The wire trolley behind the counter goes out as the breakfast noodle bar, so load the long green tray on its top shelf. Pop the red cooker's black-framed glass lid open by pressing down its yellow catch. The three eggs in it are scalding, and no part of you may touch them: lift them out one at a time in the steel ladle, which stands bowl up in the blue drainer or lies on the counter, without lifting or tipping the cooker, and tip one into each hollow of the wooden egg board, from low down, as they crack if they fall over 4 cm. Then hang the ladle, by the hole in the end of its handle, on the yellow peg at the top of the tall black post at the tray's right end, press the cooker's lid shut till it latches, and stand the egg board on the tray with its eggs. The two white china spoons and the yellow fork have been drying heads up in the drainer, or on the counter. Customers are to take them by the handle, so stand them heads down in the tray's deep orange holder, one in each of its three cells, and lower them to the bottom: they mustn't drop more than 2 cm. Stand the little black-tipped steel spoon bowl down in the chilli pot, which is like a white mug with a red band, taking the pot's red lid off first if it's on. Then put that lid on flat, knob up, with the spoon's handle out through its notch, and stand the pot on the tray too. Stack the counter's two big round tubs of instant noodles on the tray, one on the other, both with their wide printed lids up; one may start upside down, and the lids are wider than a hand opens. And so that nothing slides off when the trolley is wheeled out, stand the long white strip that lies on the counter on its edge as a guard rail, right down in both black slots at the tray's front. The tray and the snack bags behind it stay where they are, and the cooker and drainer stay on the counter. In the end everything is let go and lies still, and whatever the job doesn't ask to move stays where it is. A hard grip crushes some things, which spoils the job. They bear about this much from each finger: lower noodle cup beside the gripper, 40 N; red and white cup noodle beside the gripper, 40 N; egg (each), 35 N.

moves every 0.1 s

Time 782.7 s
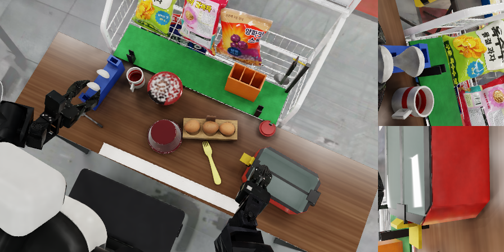C576 R563774284538564566414499551000e541671181 L425777352545549575581513443042e329695320

L501500500500500500488
L501500500500500500488
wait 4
R486498508502496503500 L499486499
R473496516504492507500 L499471498
R474495516504492507500 L499469499
R476494516504492507500 L498469500
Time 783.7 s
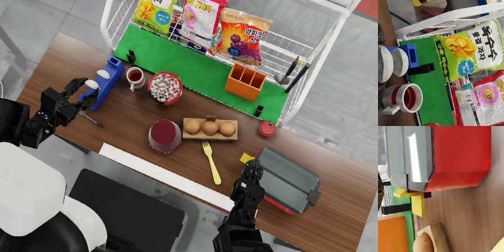C576 R553773289526564572410489541000e541671181 L426768351546549574580513442042e326690319

R472494518504491509500 L497467499
R475495516504493507500 L498468500
R474494517504492507500 L498468500501500499490
R469494518505491509500 L498467500501501500490
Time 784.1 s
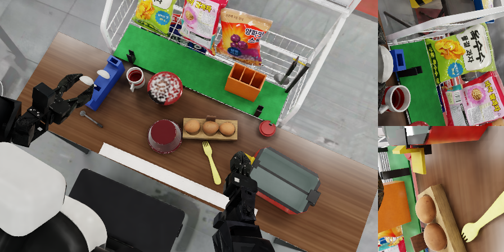C576 R542771296509562578407476529000e542672182 L425757350546549574580513442042e320684316

R475494517504492507500 L500470500
R476496516504492507500 L501483501503506500490
R474495518504491508500 L500497502504510500490
R477496516503493507500 L497504504504509501490
